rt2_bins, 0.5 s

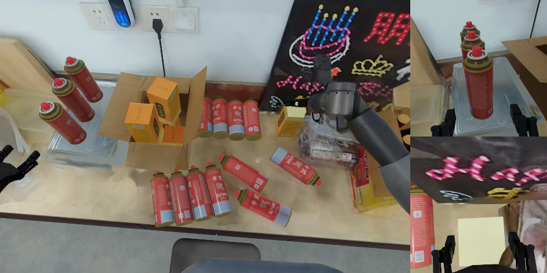R 628 -236 180, 55 1 -83, 2 -100 0, 71. L 339 555 290, 97 -14 -20, -14 -99 0, 71. Camera 129 60 837, 47 3 -88, 7 -100 0

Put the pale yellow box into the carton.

0 135 128 107 128 128 128 0 128 128 128 128 128 128 0
